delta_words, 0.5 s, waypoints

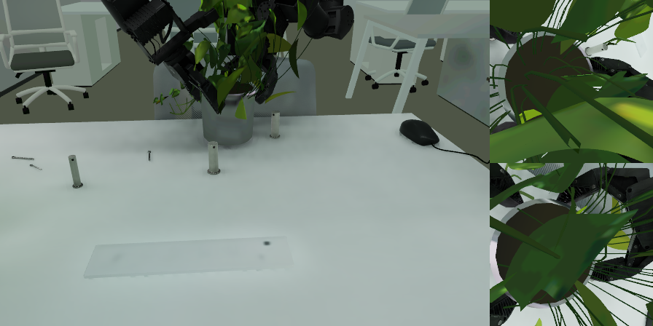R -70 304 929, 47 84 28, 51 1 -86, 104. L -21 305 970, -38 75 -54, -81 1 58, 106. Camera 383, 0 43 90, 100 0 0

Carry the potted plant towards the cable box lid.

R right 12 down 1 away 7 ccw 1 tipright 1 close 11 L left 12 up 6 tipnear 1 cw 1 tipleft 2 close 11
